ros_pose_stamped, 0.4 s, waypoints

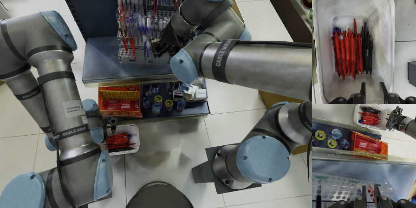R 431 -92 710, 18 40 -90, -18 91 37, 15. L 269 230 239, -22 0 -98, -97 6 22, 24. Camera -21 -15 1250, 41 -6 -91, -15 -99 0
right_pose: {position: {x: 0.4308, y: -0.0921, z: 0.7104}, orientation: {x: -0.069, y: 0.972, z: 0.196, w: 0.107}}
right_gripper: {position: 0.0150}
left_pose: {position: {x: 0.2686, y: 0.2300, z: 0.2394}, orientation: {x: 0.683, y: -0.722, z: -0.077, w: 0.079}}
left_gripper: {position: 0.0241}

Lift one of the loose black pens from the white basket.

right_pose: {position: {x: 0.3598, y: -0.2047, z: 0.6653}, orientation: {x: -0.164, y: 0.906, z: 0.385, w: 0.062}}
right_gripper: {position: 0.0156}
left_pose: {position: {x: 0.2614, y: 0.2404, z: 0.1419}, orientation: {x: 0.674, y: -0.727, z: -0.096, w: 0.087}}
left_gripper: {position: 0.0243}
